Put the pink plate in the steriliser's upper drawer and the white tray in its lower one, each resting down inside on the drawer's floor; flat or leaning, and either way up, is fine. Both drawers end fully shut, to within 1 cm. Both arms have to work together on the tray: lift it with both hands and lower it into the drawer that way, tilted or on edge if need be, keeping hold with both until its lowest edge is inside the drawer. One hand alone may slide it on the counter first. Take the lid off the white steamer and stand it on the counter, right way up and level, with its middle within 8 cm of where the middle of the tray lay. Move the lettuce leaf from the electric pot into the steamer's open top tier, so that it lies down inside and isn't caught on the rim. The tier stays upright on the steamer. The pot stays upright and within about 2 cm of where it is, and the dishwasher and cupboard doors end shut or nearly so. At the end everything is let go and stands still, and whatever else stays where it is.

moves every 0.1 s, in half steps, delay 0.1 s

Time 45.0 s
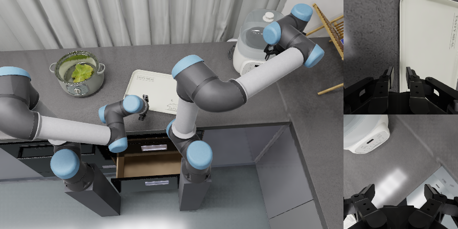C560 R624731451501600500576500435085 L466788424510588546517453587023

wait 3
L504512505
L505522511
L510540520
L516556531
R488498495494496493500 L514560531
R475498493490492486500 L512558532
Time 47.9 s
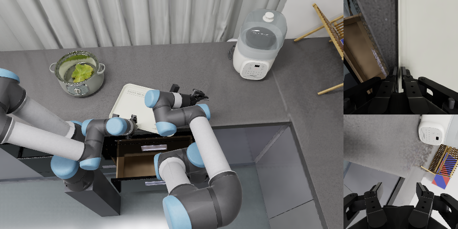C560 R535759405576557531538422549056 L449799398513589544526454585006

R341634366514432533491 L450504425502506499494
R345624374519434528494 L462504445
R346616377523434522492 L475506466500504500514
R345610382527434519495 L483506480500502500511
R341606383531434514492 L491506490499502498524
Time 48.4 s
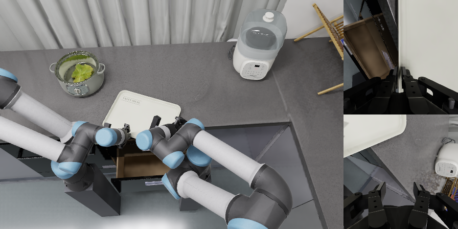C560 R512776388553563557533423554048 L443799389515588545528453584006

R338604384535432510494 L494504495499502498524
R349594395534438509493 L497504497508498498517
R360584404531444507495 L499502496515496500513
R390566425525456507500 L502502493529492500505
R416550442520466504500 L504500493541488498500
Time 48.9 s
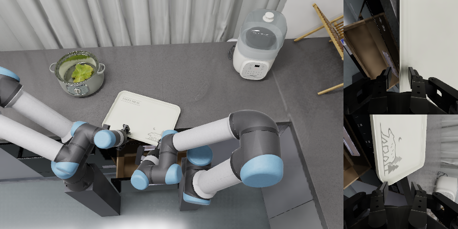C560 R489791373528554580520416550041 L443799387515587547528451583030

R445532462514478504500 L507498489554484498500
R466520477509486502500 L509496489561482496500
R481510487505492503500 L511494486568482496505
R489504493 L512492484572480495500
R494500495 L512492484572482495506
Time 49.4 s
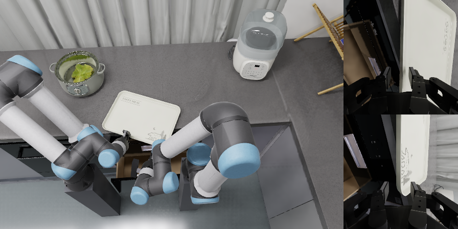C560 R481796367517548586515413546039 L443800386508569572520428567032

R496500499 L512492484570482496506
L511492486557486495500
L509494489545490497500
L506496492530494497500
L505498494518496497500
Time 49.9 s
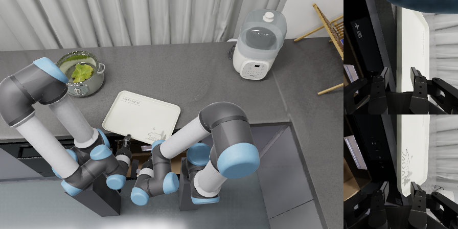C560 R481796367516548586516413546039 L444799384503546589515412545038

L503498497510498497500
L503498497
hold
hold
hold
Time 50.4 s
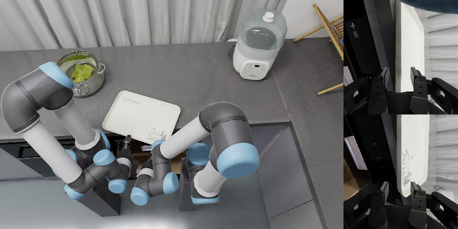C560 R480796367516548586516412546039 L445799384502541591513409540038

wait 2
R503504510 L502504506
R506510519 L502506512
R508520539 L500514527
R510528555 L500520542
R512530559 L497522547
R512528559 L497520547
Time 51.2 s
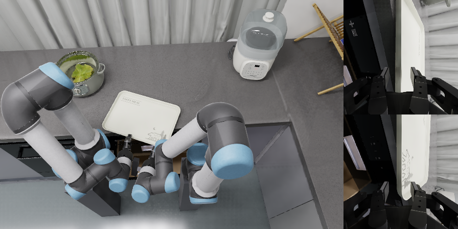C560 R481799372516548586516413546039 L445800386503541591513409540038

R509522545 L497516539
R509516535 L496512528
R506510521500500500464 L496508520501500502465
R503506511500500500464 L496506514501500502465
R502502506500500500464 L497504509501500502465
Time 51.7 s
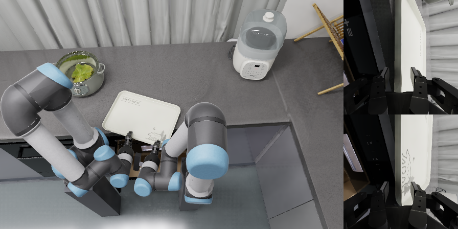C560 R482801377516548586516413546039 L446802390503541591513409540038

L495504506
R501500502500500500471 L495502506500500500477
R501500502500500500486 L495502504500500500491
R501500502500500500492 L495502504500498500491
R502500499500500500492 L495502504500498500492
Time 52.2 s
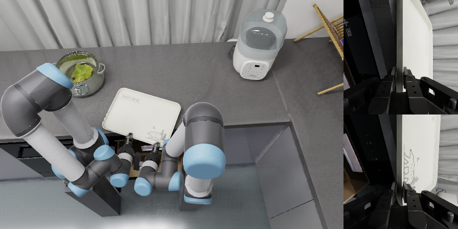C560 R482802378516548586516413546011 L446802391503540591513409540011

R502500499500500500492 L497502503
L497502503
L497502503
L495502504
L495502504
R502494499 L497494503
R502488501 L497488503
R502472501498500501490 L497474503497498503490
R505460503496498501490 L499460502
